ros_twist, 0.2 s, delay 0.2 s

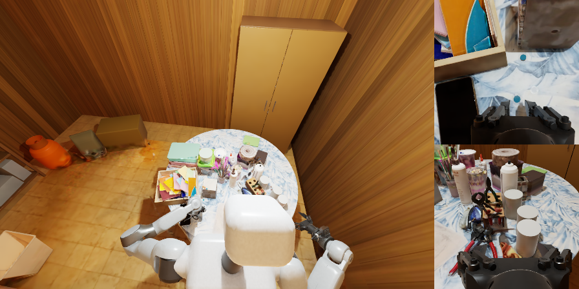R 298 -452 208, 75 31 -59, 39 -92 2, 89. L 381 180 39, 28 -2 -96, -7 -100 0, 27. Camera -83 59 1308, 67 0 -74, 2 -100 2

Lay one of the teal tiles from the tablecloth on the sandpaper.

right_twist: {linear: {x: 0.000, y: 0.000, z: 0.000}, angular: {x: 0.00, y: 0.00, z: 0.00}}
right_gripper: {position: 0.089}
left_twist: {linear: {x: 0.001, y: 0.001, z: 0.001}, angular: {x: 0.01, y: -0.01, z: 0.00}}
left_gripper: {position: 0.026}
